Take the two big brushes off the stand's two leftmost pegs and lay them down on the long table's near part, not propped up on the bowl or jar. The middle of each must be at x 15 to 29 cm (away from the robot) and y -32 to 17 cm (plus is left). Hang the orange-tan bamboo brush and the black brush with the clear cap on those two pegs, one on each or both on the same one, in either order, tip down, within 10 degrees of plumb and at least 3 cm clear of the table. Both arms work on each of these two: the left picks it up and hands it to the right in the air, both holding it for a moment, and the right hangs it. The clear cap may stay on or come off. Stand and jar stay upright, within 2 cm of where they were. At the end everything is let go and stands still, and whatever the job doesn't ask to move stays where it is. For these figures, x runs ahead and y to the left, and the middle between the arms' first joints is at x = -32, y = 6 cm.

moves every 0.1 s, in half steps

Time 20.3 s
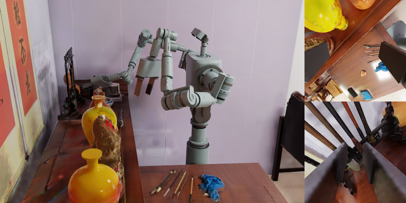C519 R382651757408535520536549579027e484580811 L487615612472596496559520579088e519607561

R451400465559456539500e520450474
R469416463555460533500e522454478
R481432468550466527500e520460480
R490452475544474520500e518468483
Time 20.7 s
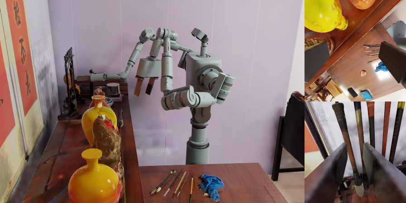C519 R373631750400505496497513599026e489570806 L487615612472596496559520579088e519607561

R496468482533482515500e513476487
R499484490517490508500e507488493
R498494496506498503500e504494496
hold
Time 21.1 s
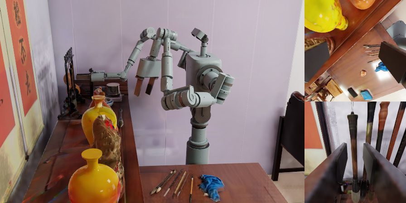C519 R373628747401501490490501599026e490568804 L487615612472596496559520579088e519607561

hold
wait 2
R496500500
R490500499502500500500
R484500499
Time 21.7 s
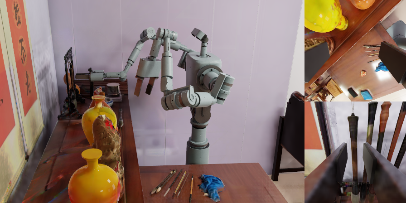C519 R372628747400500490490500600026e490568804 L487615612472596496559520579088e519607561

R480500498504500500500e504498478
R482500498e506496474
R484498497
R486498499
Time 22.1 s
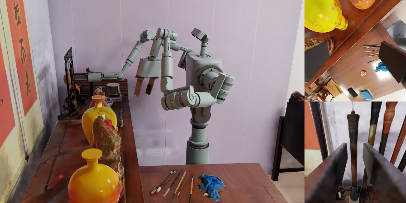C519 R368628747400500490490498599026e491568800 L487615612472596496559520579088e519607561

R486502499
R490500499
R492500499e503498486
R490500497e503498484
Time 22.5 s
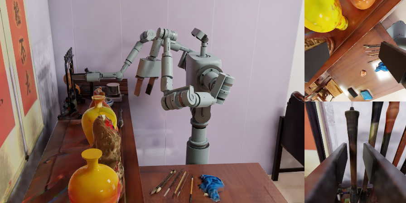C519 R365628747400500490490498599026e490569799 L487615612472596496559520579088e519607561

R490500497
R492500499
R492500499
R494500499
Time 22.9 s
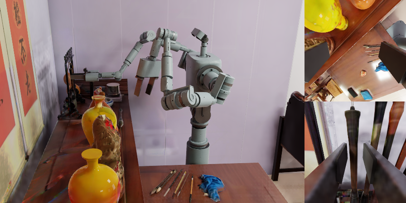C519 R364628747400500490490498599026e490570798 L487615612472596496559520579088e519607561

R494502499
R494500497
R496500498
R498500500502500500474
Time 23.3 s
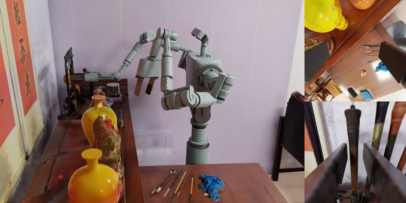C519 R363628746400500490490498599020e490571798 L487615612472596496559520579088e519607561

R500502500502500500474e505494492
R500500500500500500487
R500500500498500500487
R500500500500500500487
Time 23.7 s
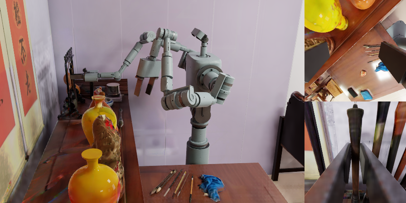C519 R363628746400500490490498599014e490570797 L487615612472596496559520579088e519607561

R498494500
R496488498
R502490498
R506492501
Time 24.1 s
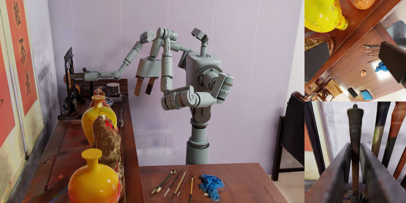C519 R363627746400501490490497599014e491570797 L487615612472596496559520579088e519607561

R504496500
hold
hold
hold
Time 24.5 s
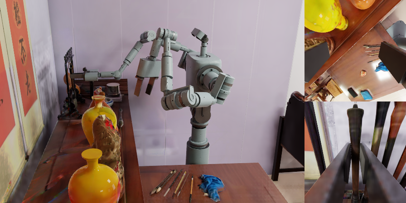C519 R363627746400501490490497599014e491569797 L487615612472596496559520579088e519607561

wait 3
Re500500502
R500500500504500500490e500500502
Re500500500
Re500500500
hold
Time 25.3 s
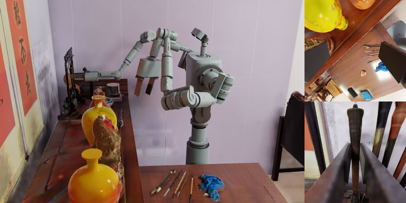C519 R363627746401501490490496599014e491569797 L487615612472596496559520579088e519607561

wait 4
R502500500
R504500500
hold
R502500500
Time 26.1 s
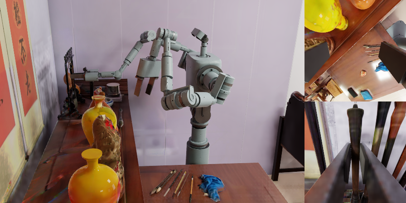C519 R363627746400501490490496599014e491569797 L487615612472596496559520579088e519607561

R504500500
R506498501
R506498501
R504500500
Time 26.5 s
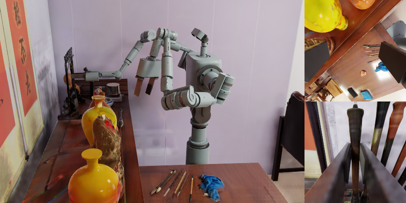C519 R364626746401501490490495599014e491568797 L487615612472596496559520579088e519607561

R504500500
hold
hold
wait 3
R508500501
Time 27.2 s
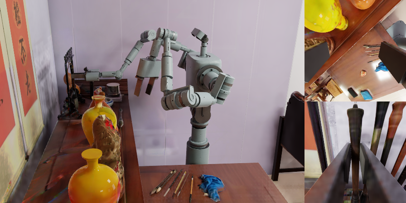C519 R365626746401501490490495599014e492567797 L487615612472596496559520579088e519607561

R514498501
R518492502
R522488502502500498490
R524484504
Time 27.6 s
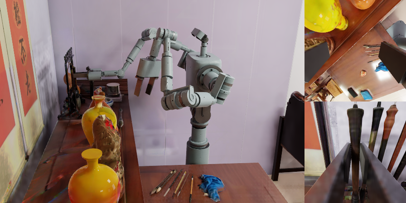C519 R369625746401502490490495599014e494563797 L487615612472596496559520579088e519607561

R524486504500502498490
R534478507499506486490
R543466508500510476490
R547454508499514472490e555430519
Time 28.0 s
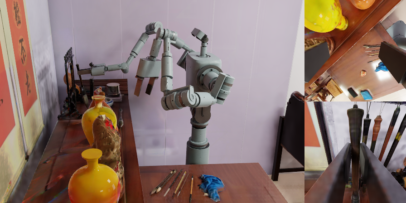C519 R377620749401515496496496600014e502552798 L487615612472596496559520579088e519607561

R547454508499514470490e552438525
R545456512497516468490
R545456510497516470490
R547460510497514470490e539464517
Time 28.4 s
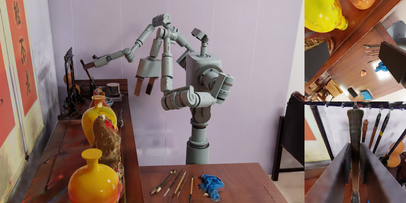C519 R387613751408539507506496600014e513541800 L487615612472596496559520579088e519607561

R547458510499514468490e523476530
R536466505496512476490
R524474502497508484490
R514488501499504490490
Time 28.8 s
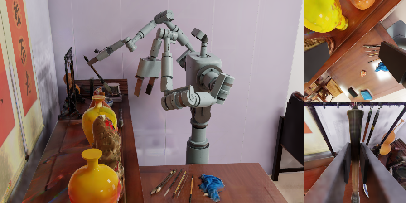C519 R394607752417553514513495599014e516538803 L487615612472596496559520579088e519607561

R502498498e493504509
Re493504509
hold
hold
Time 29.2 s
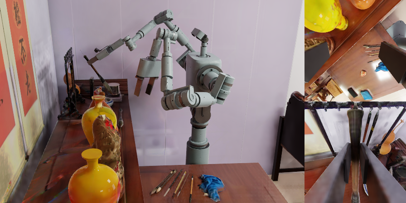C519 R394606752417554513513496599014e515539804 L487615612472596496559520579088e519607561

R504510498498500500490e496502502
R510538497493504493490e483512507
R521576492481512484490e465528511
R531608485474518480490e450542518
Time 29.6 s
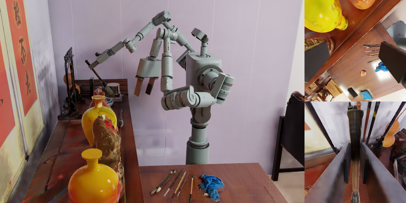C519 R398617751421561513519504598014e511543806 L487615612472596496559520579088e519607561

R548636482468522473490e438556525
R564652480465528469490e431570532
R576654479463534467490e429582534
R586648478463538465490e431592536
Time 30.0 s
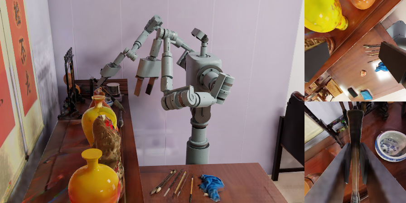C519 R412648747441580511545522587014e497558812 L487615612472596496559520579088e519607561

R598642483463544461490e432602540
R602628485465548461490e440608543
R599610491469548463490e448610542
R599596495473548463490e458612542
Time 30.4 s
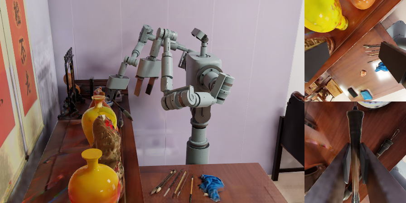C519 R434673744469595506578522558014e485580821 L487615612472596496559520579088e519607561

R588578502479548466490e468608539
R582566505483548468490e477604536
R568550508486544473490e485592533
R557540511490538477490e491582529
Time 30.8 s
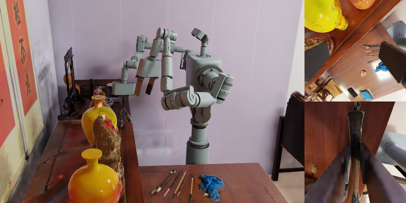C519 R450686746491600501596508525014e480600828 L487615612472596496559520579088e519607561

R545530512494530481490e496566524
R529520511497522486490e499546516
R515510507499514492490e499528510
R506504503e499512506
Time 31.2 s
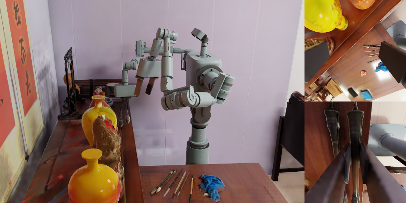C519 R456689748500600500599500511014e480609831 L487615612472596496559520579088e519607561

hold
hold
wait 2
R500506500
R500512500
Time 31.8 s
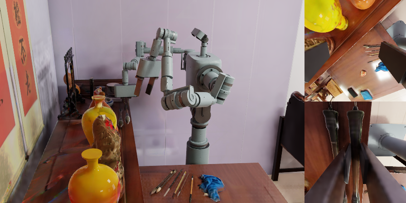C519 R456690748500600500599500511014e480610831 L487615612472596496559520579088e519607561

R500520500
R500524500
R500524502
R500520502
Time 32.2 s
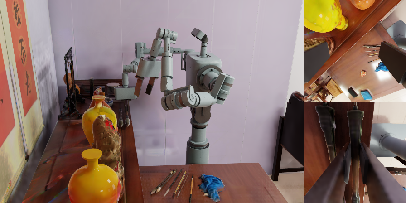C519 R456695748500600500599500511014e480612831 L487615612472596496559520579088e519607561

R500516500
R500510500
R500504500500500500514
R500502500500500500513
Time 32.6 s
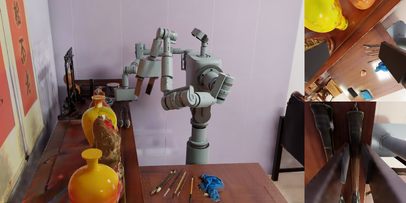C519 R456696748500600500599500511020e480613831 L487615612472596496559520579088e519607561

R500500500500500500506
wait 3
R500492500
R500482500
R509460495
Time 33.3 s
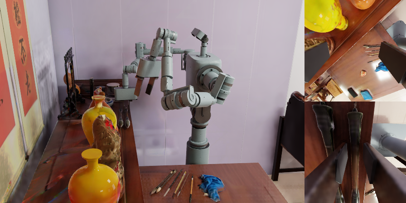C519 R456694748501600500599499511027e480612831 L487615612472596496559520579088e519607561

R515440491
R522428484498500500507
R528426480500500500507
R521442486
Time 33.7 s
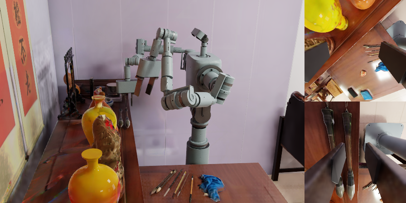C519 R461680745501600500599499510033e480605830 L487615612472596496559520579088e519607561

R513460489
R505482494
R502496498
hold
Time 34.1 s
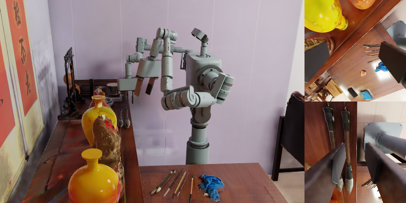C519 R462676744501600500599499511033e480602829 L487615612472596496559520579088e519608561

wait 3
L500516502502504498500e505514494
L503558508509514493500e516550479
L511606513517524485500e535592463
L522640518522532480500e558620453
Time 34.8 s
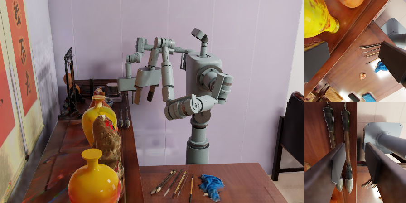C519 R462676744501600500599499511033e480602829 L488630615479597508570509571088e525620556

L536656519524534480500e581628449
L551652519526530484500e599620451
L557630517523526488500e602598457
L549598512517520491500e585566469
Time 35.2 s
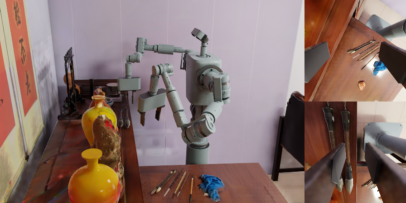C519 R462676744501600500599499511033e480602829 L497657619491596527584492554088e541641547

L534560505509512495500e556538481
L516524499e523514492
L504504500
hold
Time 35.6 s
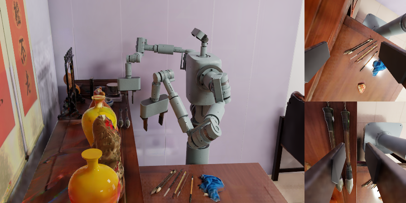C519 R462676744501600500599499511033e480602829 L501664620495595531586488550088e548646545

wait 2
L500506500e504504498
L502518502504502498500e514512497
L506538505506506499500e529522495
L510556505508508497500e543528492
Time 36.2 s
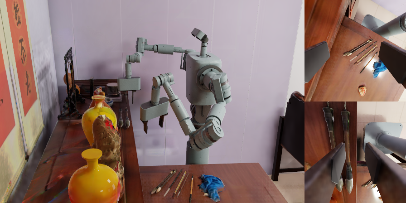C519 R462676744501600500599499511033e480602829 L501669621496594535588486546088e553649544

L516572505510512497500e557532489
L520588504510512499500e571534488
L528598500510514499500e581532487
L536606497510516501500e589528488
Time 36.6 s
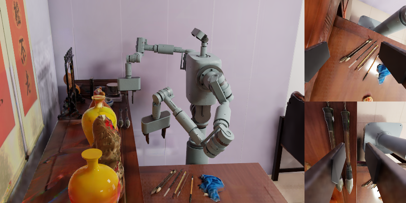C519 R462676744501600500599499511033e480602829 L505688622499590543592484535088e568655542

L547614492508516503500e600520487
L557618489506516503500e602510487
L568618482504518502500e604498487
L578614479502520504500e601486489
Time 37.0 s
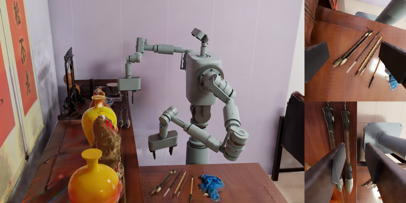C519 R462676744501600500599499511033e480602829 L516711619501588547597488521088e589656539

L587610476499522506500e599474489
L590598476499524506500e587464490
L595588472497524506500e579458491
L597578472497524506500e569452492
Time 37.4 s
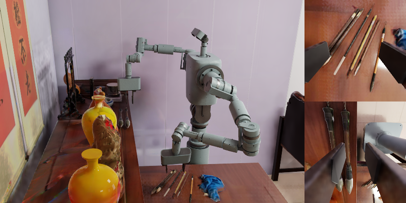C519 R462676744501600500599499511033e480602829 L534732614504589546600495503088e607649537

L599568475497524506500e559450493
L589552476496524504500e547454494
L580542479496522502500e535458495
L564532484498516504500e526462496
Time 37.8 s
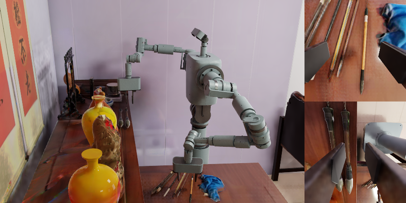C519 R462676744501600500599499511033e480602829 L551742609507590542599499486088e616640536

L547520488500512502500e518470498
L533512493500508500500e510482499
L510504497e504494500
hold
